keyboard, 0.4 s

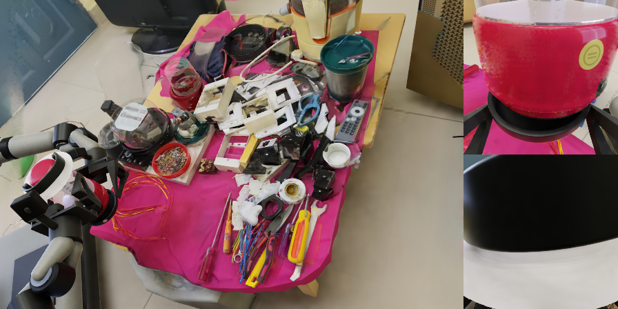R -534 485 319, -34 -1 94, 94 2 34, 75. L -539 609 341, 25 17 -95, -96 -3 -26, 86. Camera 721, -27 80 53, 95 32 0

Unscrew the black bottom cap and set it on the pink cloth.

R> d50 f8 s21 e9 x40 L> d13 f18 s3 i2 q9 j1 x41
